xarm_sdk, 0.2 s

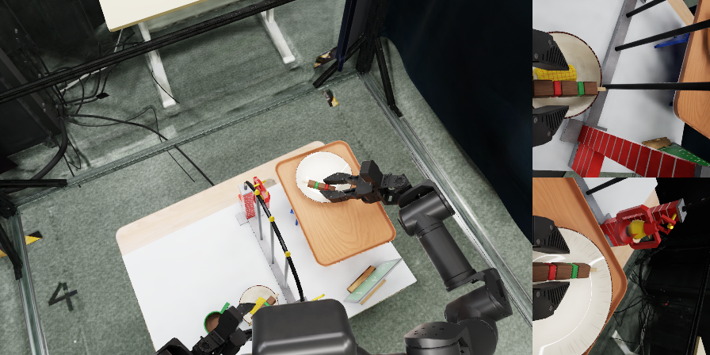R 551 -182 141, 34 74 -58, 91 -42 -1, 35. L 209 70 83, 46 -54 -71, -77 -64 0, 43. Camera 17 39 1359, 44 -3 -90, -11 -99 -2
right.set_servo_cartesian([551.4, -181.7, 141.5, -179.5, -54.3, 64.6])
right.set_gripper_position(272)
left.set_servo_cartesian([208.5, 69.6, 82.5, -179.7, -44.8, -50.2])
left.set_gripper_position(339)

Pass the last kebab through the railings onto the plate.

right.set_servo_cartesian([551.4, -183.9, 143.1, -179.7, -54.5, 64.8])
right.set_gripper_position(347)
left.set_servo_cartesian([212.8, 62.6, 77.0, -180.2, -44.9, -49.9])
left.set_gripper_position(309)
